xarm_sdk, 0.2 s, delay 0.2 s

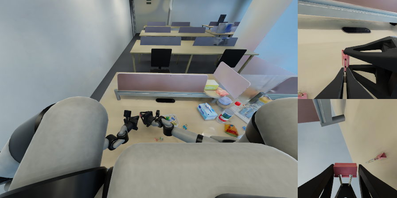R 458 114 119, 64 70 -32, -35 -11 -93, 35. L 432 140 127, 83 -48 -27, -42 -87 26, 4. Base. Camera 63 60 690, 71 0 -71, 0 -100 0
right.set_servo_cartesian([458.0, 113.9, 119.0, -108.8, 10.2, -45.8])
right.set_gripper_position(333)
left.set_servo_cartesian([432.1, 139.6, 126.5, 135.9, -67.9, 16.3])
left.set_gripper_position(34)
base.move(0.0, 0.0, 0.0)

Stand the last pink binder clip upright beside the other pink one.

right.set_servo_cartesian([457.0, 114.8, 119.8, -108.7, 10.4, -45.8])
right.set_gripper_position(401)
left.set_servo_cartesian([432.1, 139.1, 127.0, 135.7, -67.9, 16.5])
left.set_gripper_position(12)
